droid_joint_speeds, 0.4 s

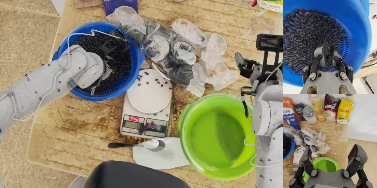R joints -53 -65 80 -113 -64 11 81, 552 -238 304, 79 13 -60, 16 -99 0, 120. L joints 38 -51 -29 -89 33 9 -64, 474 175 68, 29 -18 -94, -53 -85 0, 5. Camera 185 -7 1277, 19 5 -98, 25 -97 0

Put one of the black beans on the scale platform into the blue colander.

[0.00, 0.00, 0.00, 0.00, 0.00, 0.00, 0.00, 0.00, 0.01, 0.00, 0.00, 0.02, 0.00, -0.02, 0.03, 1.00]
